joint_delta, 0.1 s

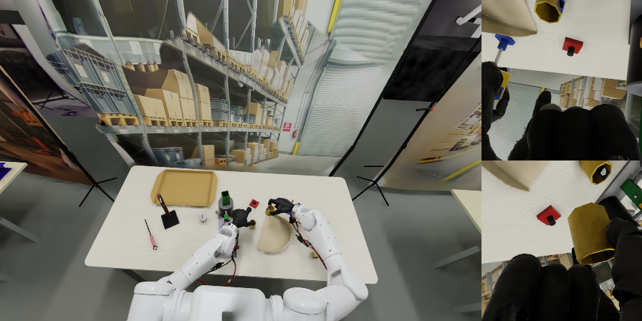R joints -58 -38 50 -80 -9 -25 22, 518 -196 172, -15 85 -51, -99 -12 9, 37, tips 8 -113 206, 12 -162 200, -3 -123 128, 10 -123 116, 29 -121 107. L joints 79 -75 -44 -102 61 26 -11, 468 -74 163, 24 -75 -62, 97 19 16, 53, tips -20 111 225, -13 174 208, -14 122 126, 0 125 114, 14 123 106. Camera -74 -20 1255, 66 1 -75, 5 -100 3

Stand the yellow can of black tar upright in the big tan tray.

R494513489507406492450495t500500500i500500500 L447477536551538527420503i501499500
